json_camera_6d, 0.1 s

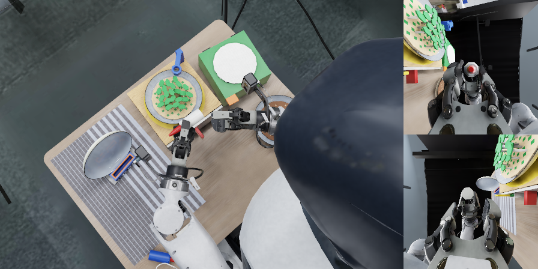R 34 -45 932, -100 -6 3, 2 19 98, 61. L -45 -23 920, 15 -97 20, 5 -19 -98, 32. Camera 1134, 0 -20 -98
{"right": {"position": [0.034, -0.045, 0.932], "rotation": [0.066, -0.980, 0.186, 0.017, 0.187, 0.982], "gripper": 0.061}, "left": {"position": [-0.045, -0.023, 0.920], "rotation": [-0.987, -0.161, -0.016, 0.047, -0.190, -0.981], "gripper": 0.032}}

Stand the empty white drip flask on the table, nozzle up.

{"right": {"position": [0.046, -0.041, 0.946], "rotation": [0.024, -0.992, 0.123, 0.136, 0.125, 0.983], "gripper": 0.042}, "left": {"position": [-0.033, 0.006, 0.931], "rotation": [-0.953, -0.273, -0.131, 0.189, -0.197, -0.962], "gripper": 0.000}}
